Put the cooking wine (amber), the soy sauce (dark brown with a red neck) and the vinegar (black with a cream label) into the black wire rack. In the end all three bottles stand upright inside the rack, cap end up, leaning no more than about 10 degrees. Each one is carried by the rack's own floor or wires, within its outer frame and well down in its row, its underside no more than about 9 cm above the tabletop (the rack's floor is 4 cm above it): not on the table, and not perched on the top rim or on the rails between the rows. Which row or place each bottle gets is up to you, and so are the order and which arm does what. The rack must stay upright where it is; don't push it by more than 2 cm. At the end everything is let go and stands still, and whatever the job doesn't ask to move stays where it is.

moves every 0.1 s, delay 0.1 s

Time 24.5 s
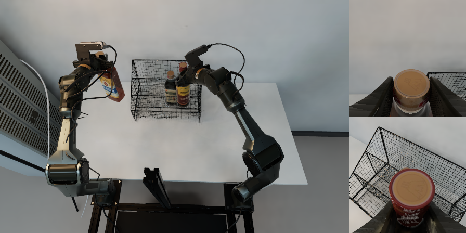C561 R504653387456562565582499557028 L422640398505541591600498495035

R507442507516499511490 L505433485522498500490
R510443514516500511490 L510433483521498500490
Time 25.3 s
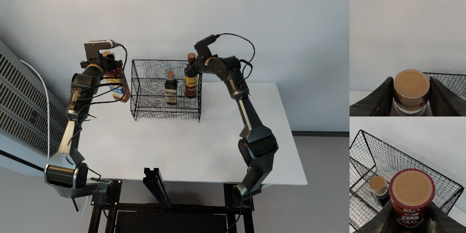C561 R511653400455562564582500557028 L432637395498540591600500502035

R501457522517501510490 L531444492518493497490
R502462513517502509490 L533453500518490497490
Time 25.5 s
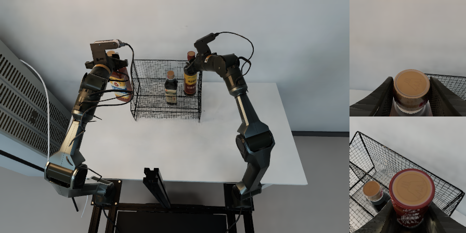C561 R511657404455563563582500558028 L437635394494540592600499507035

R501465506518502510490 L534460506517488497490
R501462502517502510490 L526461505516490498490
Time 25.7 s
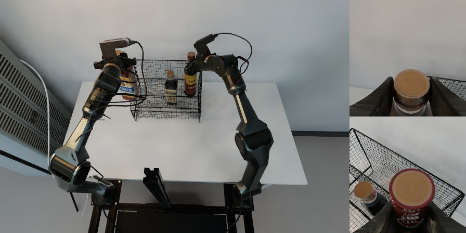C561 R511661405456563564582499558028 L444636395486539591599500515035

R501465500517502511490 L523464511516491498490
R502467500519502511490 L521465516516491498490
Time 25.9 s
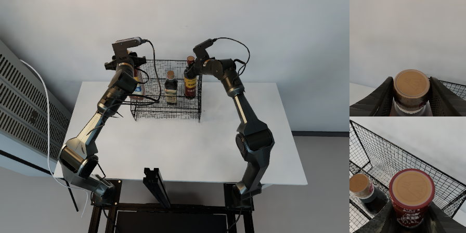C561 R511667405456565562581500558028 L450638398481539590598499521035

R502460500519503511490 L513462513516493499490
R502466502518503510490 L505460516516497500490
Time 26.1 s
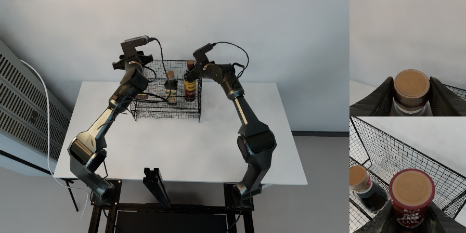C561 R511672404455564563581500559028 L453641402474539589596499528035

R502471503518504510490 L499458517516500500490
R501467503518504510490 L496454514516502500490
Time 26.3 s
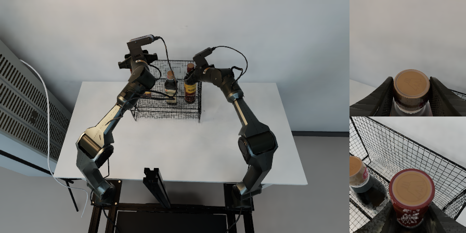C561 R511676403455563563581499559028 L455643405473539588596499530035

R501466505517504510490 L494457513516502500490
R502464506517504510490 L495461512516503500490
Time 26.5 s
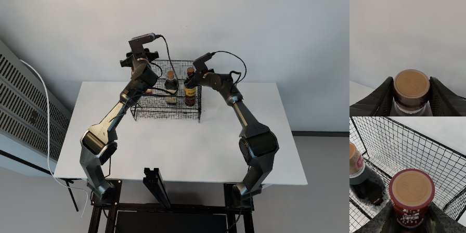C561 R512682403455564563581499558028 L455644408472538588595499531035

R502461506517504510490 L498471506515504500490
R502459508517505510490 L500479501515504500490
